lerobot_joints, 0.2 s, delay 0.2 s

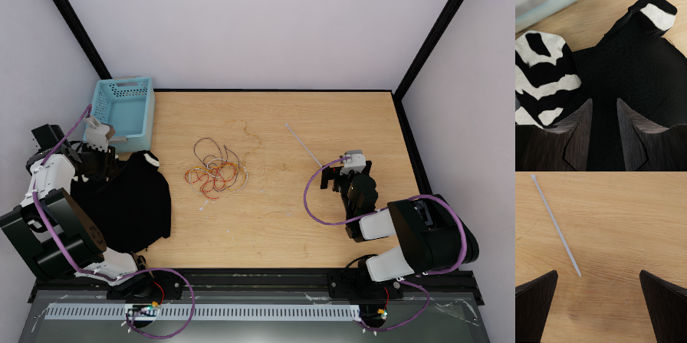R joints 11 88 9 66 7 -5, 345 -267 71, 98 5 -20, 7 -99 10, 89. L joints 33 87 60 -35 30 43, 317 435 107, 61 -19 -77, -30 -95 -1, 26. Camera -119 -3 849, 50 0 -86, 0 -100 0
{"right_j1.pos": 10.8, "right_j2.pos": 87.5, "right_j3.pos": 9.2, "right_j4.pos": 66.4, "right_j5.pos": 7.3, "right_j6.pos": -4.8, "right_grip.pos": 99, "left_j1.pos": 32.9, "left_j2.pos": 87.1, "left_j3.pos": 59.6, "left_j4.pos": -34.9, "left_j5.pos": 29.6, "left_j6.pos": 42.8, "left_grip.pos": 29}

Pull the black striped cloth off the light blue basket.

{"right_j1.pos": 10.8, "right_j2.pos": 87.5, "right_j3.pos": 9.2, "right_j4.pos": 66.4, "right_j5.pos": 7.3, "right_j6.pos": -4.8, "right_grip.pos": 99, "left_j1.pos": 32.8, "left_j2.pos": 86.9, "left_j3.pos": 60.2, "left_j4.pos": -36.3, "left_j5.pos": 29.1, "left_j6.pos": 41.9, "left_grip.pos": 30}
